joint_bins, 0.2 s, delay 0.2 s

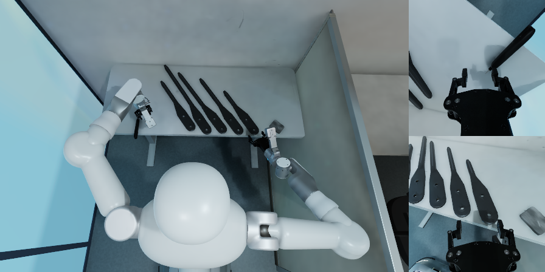R joints 1 87 -29 -118 79 6 -12, 464 -298 92, 81 30 -50, 34 -94 -1, 70. L joints -106 32 128 -57 -9 -36 -67, 554 312 92, 7 4 -100, -57 82 0, 46. Camera -4 -19 1202, 38 0 -93, 5 -100 2

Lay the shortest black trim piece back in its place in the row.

done
